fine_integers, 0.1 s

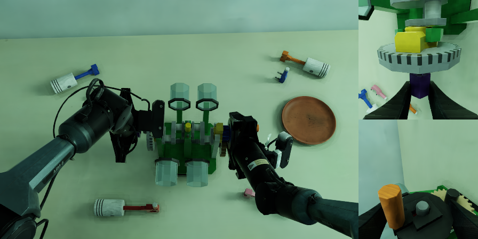R 344 -116 117, 85 22 -49, -50 2 -86, 82. L 347 134 128, 24 -1 -97, -97 6 -24, 25. Camera 18 12 855, 44 0 -90, -2 -100 -1
34437,-11646,11737,-16033,14434,-6999,8232,34705,13401,12780,-20261,21560,-2547,2545

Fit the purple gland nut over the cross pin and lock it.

33678,-12004,11890,-16080,14523,-6995,8858,34723,13409,12773,-20256,21548,-2540,0
